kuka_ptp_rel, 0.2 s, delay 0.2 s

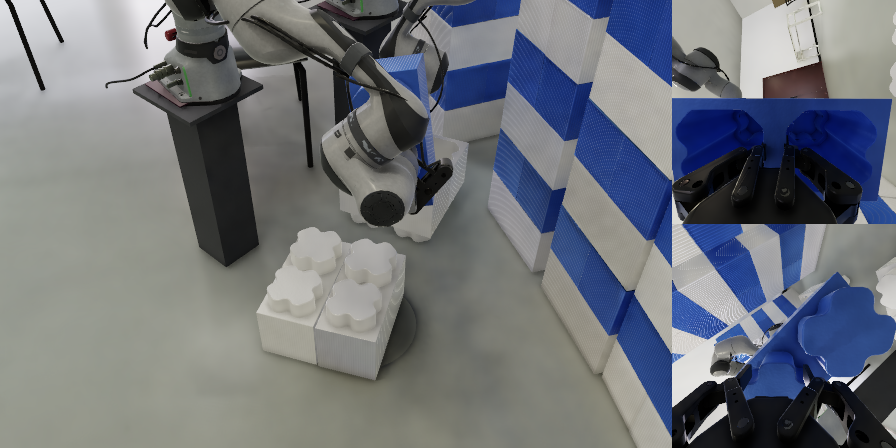R joints -30 66 24 -72 28 77 -15, 539 -229 623, -53 81 -25, -37 -49 -79, 82. L joints -4 72 -16 -121 -125 80 -59, 422 -106 533, 47 -84 26, 31 -12 -94, 26. Camera 1208 -1091 1353, -53 52 -67, 72 69 -4

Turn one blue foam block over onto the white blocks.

R: PTP_REL {A1 0.12, A2 -0.54, A3 0.16, A4 -1.45, A5 0.10, A6 1.08, A7 -0.32}
L: GRIP(0.0)
